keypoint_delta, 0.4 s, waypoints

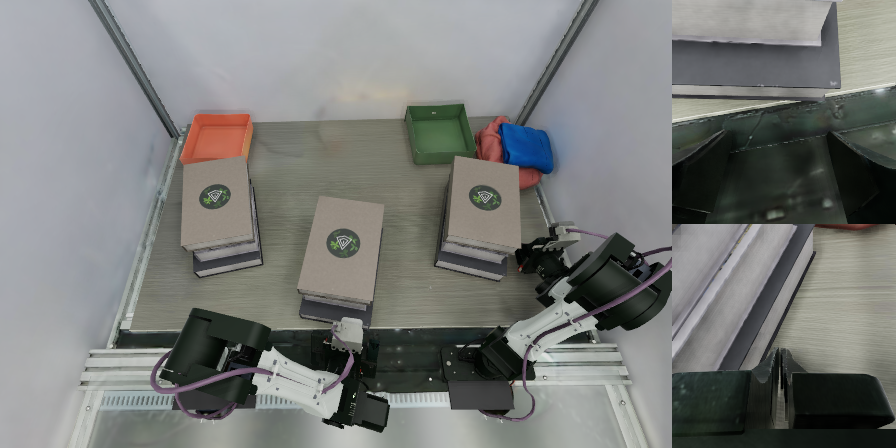R 465 823 406, -19 28 94, 97 18 15, 0. L 13 830 162, 16 50 85, 99 -4 -17, 92. Camera 853, -1 87 50, 100 2 0

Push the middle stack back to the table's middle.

R500498501497498499506499500 L496499505501485508501482509
